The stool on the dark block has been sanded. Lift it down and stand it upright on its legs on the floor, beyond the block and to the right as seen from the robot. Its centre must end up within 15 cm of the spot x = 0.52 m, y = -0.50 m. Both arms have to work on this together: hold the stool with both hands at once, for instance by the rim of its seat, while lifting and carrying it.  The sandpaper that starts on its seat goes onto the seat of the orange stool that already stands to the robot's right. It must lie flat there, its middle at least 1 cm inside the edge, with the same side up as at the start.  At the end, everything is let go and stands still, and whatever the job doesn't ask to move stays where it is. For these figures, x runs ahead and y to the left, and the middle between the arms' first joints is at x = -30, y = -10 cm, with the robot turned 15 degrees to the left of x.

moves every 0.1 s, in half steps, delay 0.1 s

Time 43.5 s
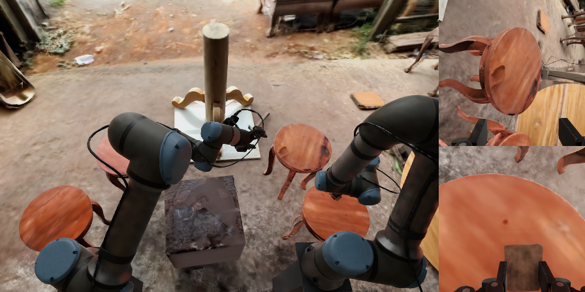C557 R651791367500600500579500562034 L561749414572562531556421525073

hold
R500508500
R500514500
R500520500
R500518500
R500516500
R500514500
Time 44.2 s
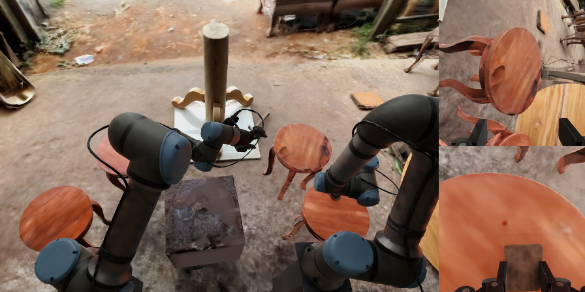C557 R651794367500600500579500562034 L561749414572562531556421525073

R500514500
R500514500
R500512500
R499510502
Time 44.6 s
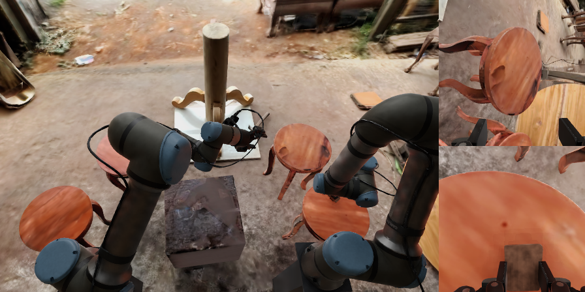C557 R651796367500600500579500562034 L561749414572562531556421525073

R500508500
R500508500
R500508500
R500508500
